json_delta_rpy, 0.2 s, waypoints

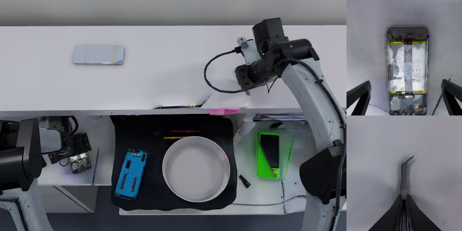R 489 -187 199, 38 14 -91, 33 -94 -1, 8. L 390 387 -102, 30 11 -95, 38 -93 1, 94. Camera 5 42 856, 49 -3 -87, -1 -100 3

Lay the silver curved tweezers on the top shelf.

{"right": {"position": {"x": 0.2, "y": 0.4, "z": 2.1}, "rotation": {"roll": 0.7, "pitch": -0.9, "yaw": 0.5}, "grip": 0.33}, "left": {"position": {"x": 8.6, "y": 2.3, "z": 1.9}, "rotation": {"roll": 0.8, "pitch": -0.6, "yaw": 0.3}, "grip": 0.95}}
